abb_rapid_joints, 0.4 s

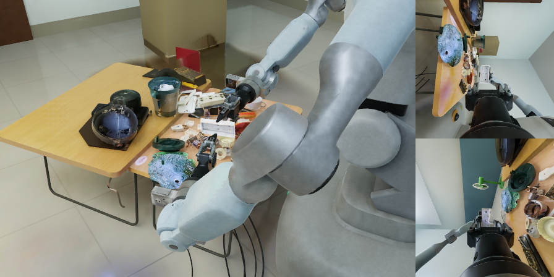R joints -12 52 -70 72 119 -23 -43, 393 60 141, 7 99 -13, 7 -13 -99, 45. L joints 31 -35 47 -62 -101 35 73, 356 162 149, 19 -98 0, 1 0 100, 61. Camera 12 919 743, 36 -74 -57, -90 -44 0
T_ROB_R: MoveAbsJ [-11.8,52.3,-69.5,71.8,119.3,-22.7,-43.3], vmax, fine, tool0;
T_ROB_R: g_MoveTo 45.3;
T_ROB_L: MoveAbsJ [30.7,-35.3,47.5,-62.4,-101.3,35.0,72.8], vmax, fine, tool0;
T_ROB_L: g_MoveTo 61.1;

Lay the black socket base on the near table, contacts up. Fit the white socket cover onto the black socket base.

T_ROB_R: MoveAbsJ [-5.9,47.0,-71.5,83.7,114.2,-20.2,-27.6], vmax, fine, tool0;
T_ROB_R: g_MoveTo 31.9;
T_ROB_L: MoveAbsJ [27.9,-33.3,52.5,-61.4,-102.3,34.2,76.2], vmax, fine, tool0;
T_ROB_L: g_MoveTo 62.4;
